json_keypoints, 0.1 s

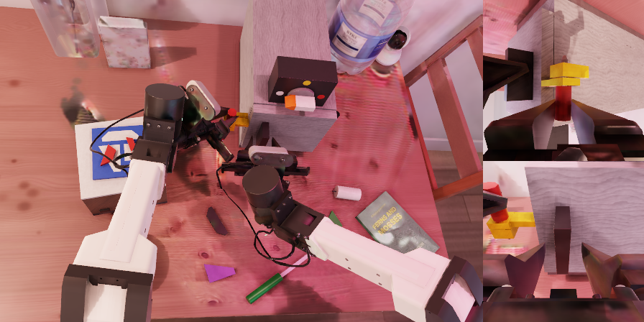R 492 27 129, 93 -7 -35, -7 -100 1, 42. L 528 98 174, 50 -76 -42, 83 55 0, 17. Camera 147 201 847, 38 -16 -91, -6 -99 15
{"right": {"points": [379.9, 35.7, 171.0, 494.2, 58.1, 128.6, 489.6, -4.0, 129.1]}, "left": {"points": [468.2, 188.3, 224.1, 543.7, 107.7, 173.6, 512.8, 87.3, 173.5]}}

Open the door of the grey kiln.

{"right": {"points": [378.9, 36.5, 170.4, 493.2, 55.2, 128.8, 489.2, 0.9, 129.2]}, "left": {"points": [468.6, 188.7, 222.7, 540.7, 106.4, 171.5, 517.2, 90.5, 171.7]}}
